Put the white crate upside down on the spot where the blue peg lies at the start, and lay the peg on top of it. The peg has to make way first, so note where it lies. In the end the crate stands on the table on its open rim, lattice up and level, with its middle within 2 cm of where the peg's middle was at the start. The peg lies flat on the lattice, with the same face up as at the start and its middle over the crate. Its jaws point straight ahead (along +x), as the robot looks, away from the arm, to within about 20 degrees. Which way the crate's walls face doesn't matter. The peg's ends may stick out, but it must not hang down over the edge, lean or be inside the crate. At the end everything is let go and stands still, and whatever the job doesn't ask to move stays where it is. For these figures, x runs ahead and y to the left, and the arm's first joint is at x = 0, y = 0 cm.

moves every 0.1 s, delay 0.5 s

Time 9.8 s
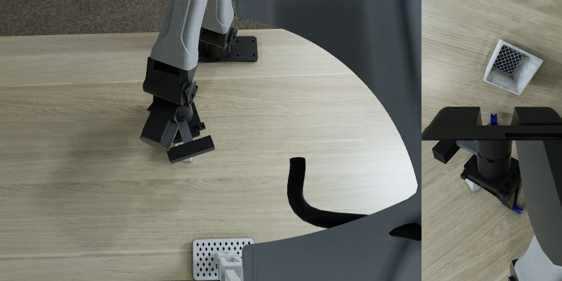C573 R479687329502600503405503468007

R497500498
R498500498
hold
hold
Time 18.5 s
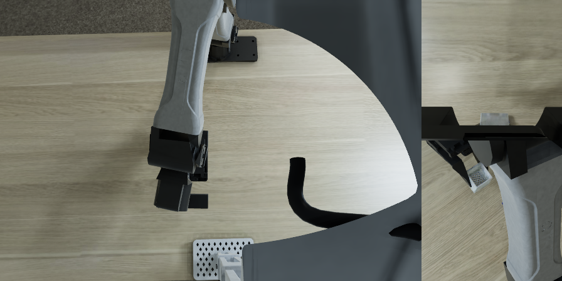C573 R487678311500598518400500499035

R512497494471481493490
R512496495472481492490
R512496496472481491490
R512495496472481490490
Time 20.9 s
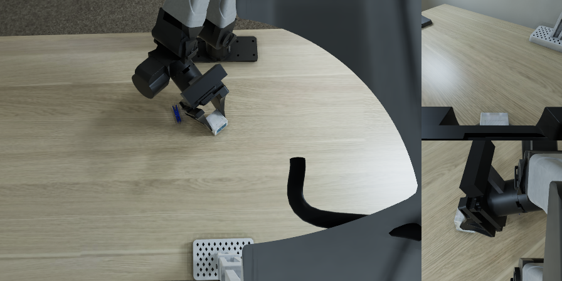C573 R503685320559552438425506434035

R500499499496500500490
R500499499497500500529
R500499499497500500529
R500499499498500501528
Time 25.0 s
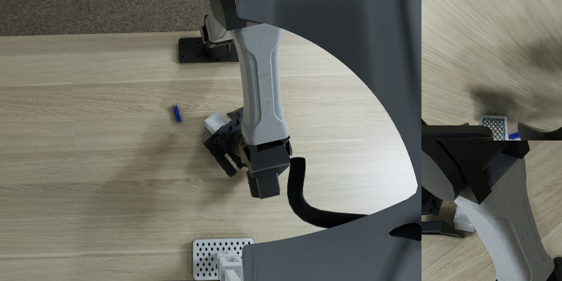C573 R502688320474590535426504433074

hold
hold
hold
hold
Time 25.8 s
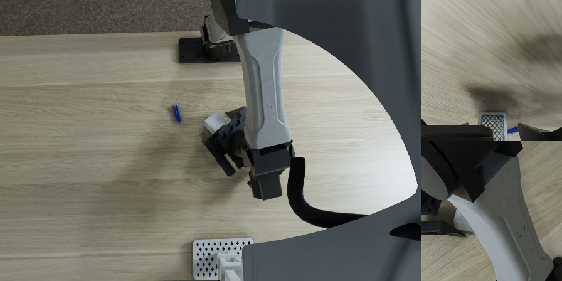C573 R501687320469588536425502434074

R500501500500500500460
R500501500500500500462
R500501499499500500465
R500501499499500500465
R500501499499500500465
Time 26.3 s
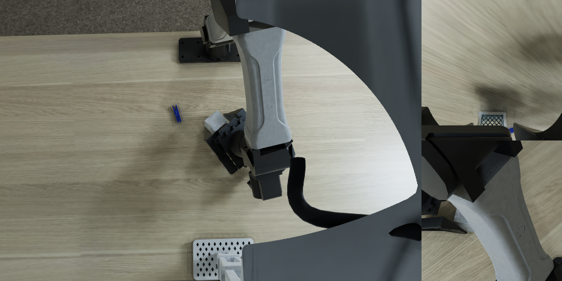C573 R501686320469588537425501434049

R501492499495500496490
R501484499491500492490
R501478498485500487490
R502475499481499483490
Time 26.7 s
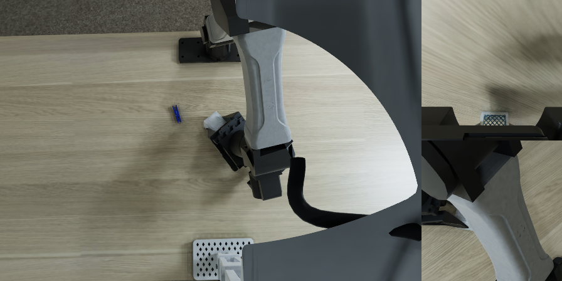C573 R501687320469588537425502434035

R501483500481499481490
R501493500481499480490
R502500500482498480490
R504502498481497479490
R505501495479497479490
R506501493478497479490
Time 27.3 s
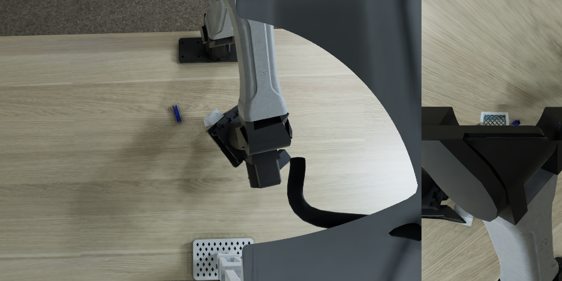C573 R501680320478595523425499434035

R506500493478496479490
R506500493478496480490
R507499492477495480490
R507498492477495480490
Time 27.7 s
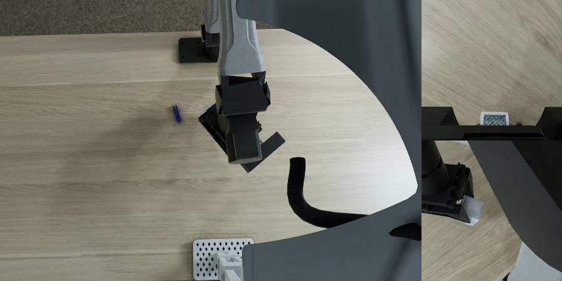C573 R500679322495600506424500435035

R507498492476495480490
R508497492476495480490
R509497493476494480490
R509495492475494480490
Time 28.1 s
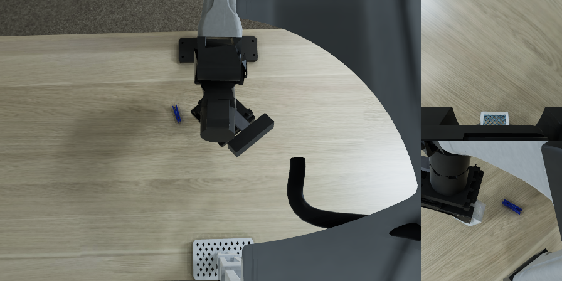C573 R500679321513598486423501436035

R509495492474493481490
R509494492473493481490
R510499493474493482490
R510502493475493484490
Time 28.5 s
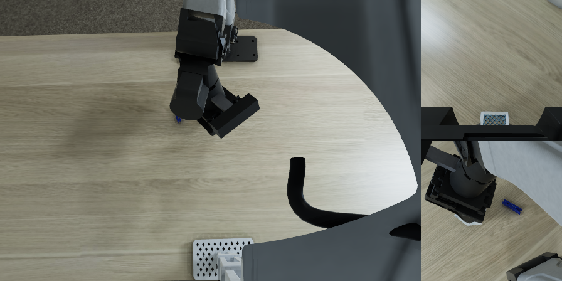C573 R500680321530589466422503437035

R510503493478494488490
R508503493482494491490
R506502492484495494490
R503502493487496496490
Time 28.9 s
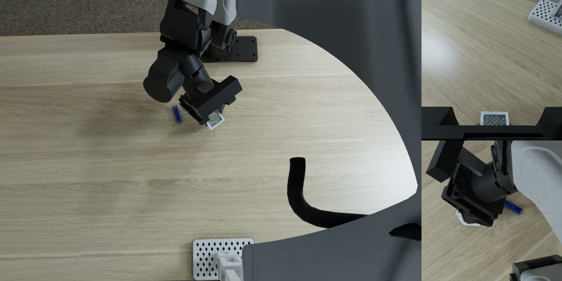C573 R500680321544576451422505438035

R503504495488497497490
R502504495489498497490
R502503496490499497490
R501500497492499498490
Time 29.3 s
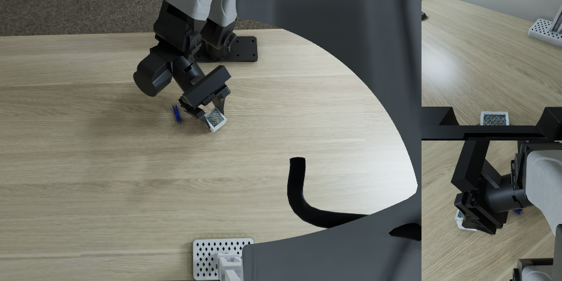C573 R502683321555559441424506435035

R501499498494499500490
R501499499495499500490
R502499499496499500490
R502499500496499500490
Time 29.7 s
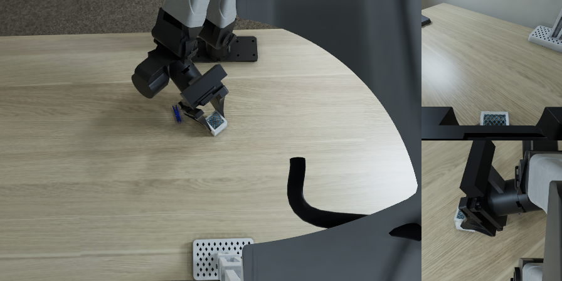C573 R503685320558552438425505434035

R502499500497499499490
hold
hold
hold
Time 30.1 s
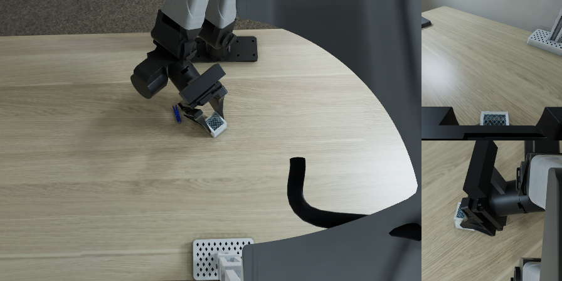C573 R502686319559550436425504434035

hold
R500501501501501500528
R500501501501501500528
R500501501501501500527
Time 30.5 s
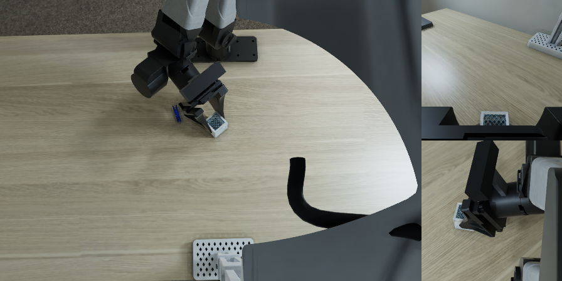C573 R503685319560547435426502433035

R499500500500501500508
hold
hold
hold
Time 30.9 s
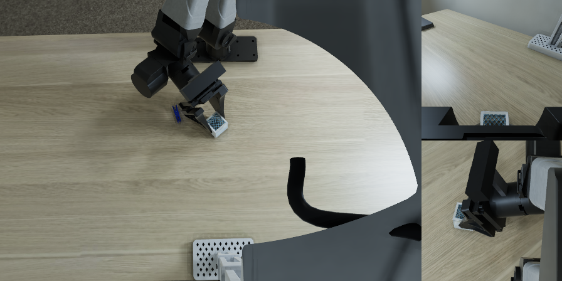C573 R503685319560547435426501433045

hold
R500486500505500504500
R499473501509500508500
R495463501514501513500
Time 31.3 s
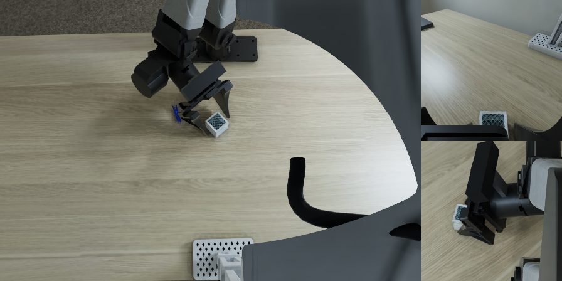C573 R503686319560547435426501433063

R491463503519504514500
R487481511524509513500
R484497518528513513500
R481507521529515513500
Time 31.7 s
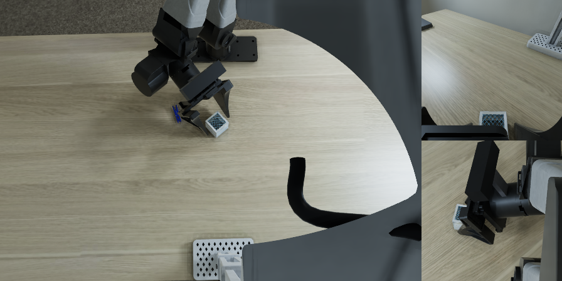C573 R503684319559548435426501433063

R478506519528515514500
R475504516526515514468
R474502514525515515468
R474502514525514515481
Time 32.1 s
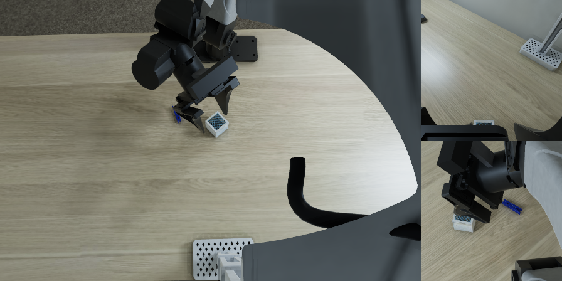C573 R500671316549562440425496434063

R475501514525513514500
R474501514525513514500
R475501515525513513500
R476503514524512512500
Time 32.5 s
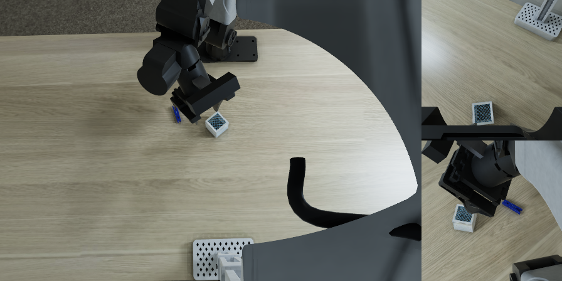C573 R496673320536579450418501442050

R478504513521510511500
R481505512518508509500
R487502509513505507500
R489500506511503506500
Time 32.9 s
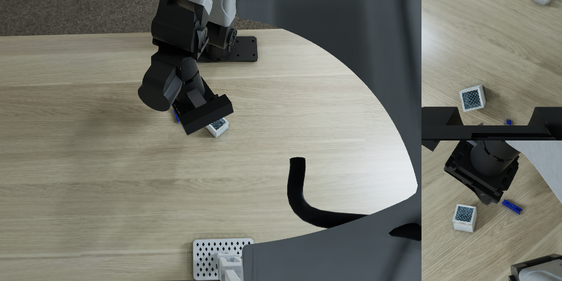C573 R489674323519593468411502455030

R490500503509503505500
R490501502509503505500
R490502503509503504500
R489501503509502504500
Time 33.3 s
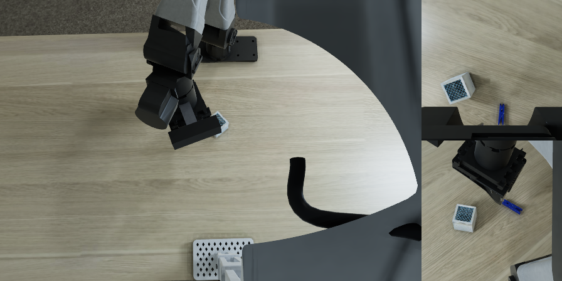C573 R483676326508599486406503465030

R491500502508502504500
R493498500506501503500
R495497500504500503500
R496496499503500502500
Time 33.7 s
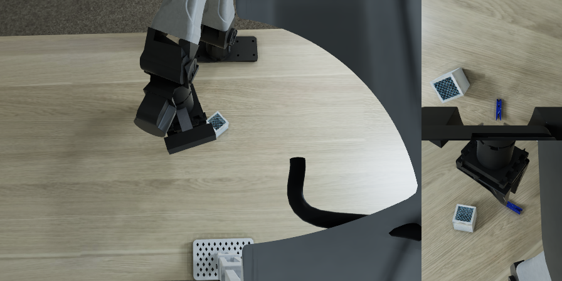C573 R481678327505600494405503469030

R497496499
R497497499
R497498499
hold
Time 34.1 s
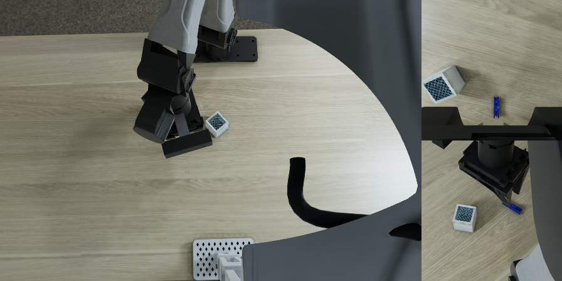C573 R480679328503600499404503471030

hold
hold
hold
hold
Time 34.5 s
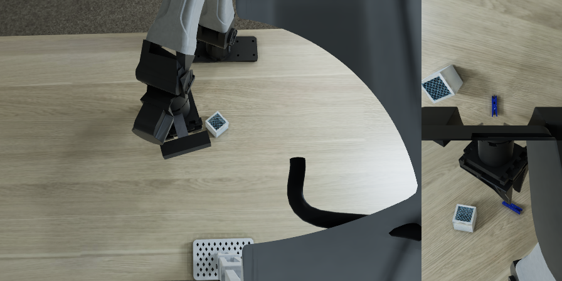C573 R479678328502600500404502472030

R500509499
R500516499
R500522499499499500500
R501521501
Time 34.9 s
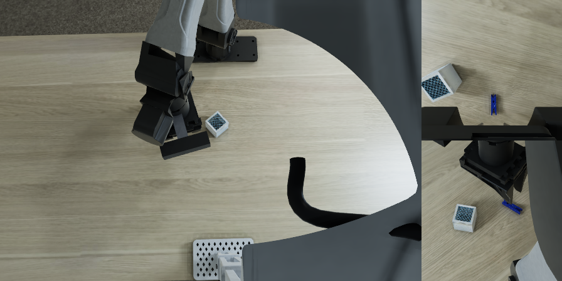C573 R478678328501600502404502472030

R501519501
R500516499
R500515499
R501515500
R501515501
R501515502
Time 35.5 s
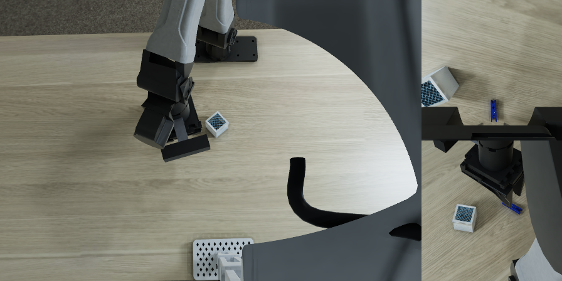C573 R478682328501600503404502472030

R501514502500498500500
R501510502
R501508502
R501506502
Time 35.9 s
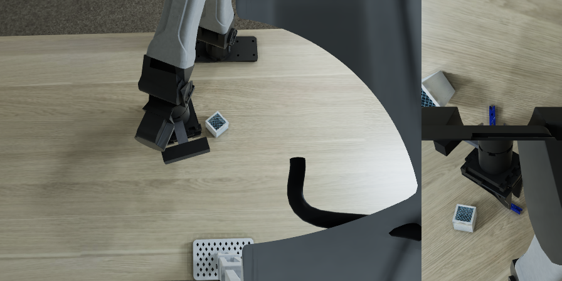C573 R478685327501600502404501472030

R502506503
R502506504
R502506504
R502504504
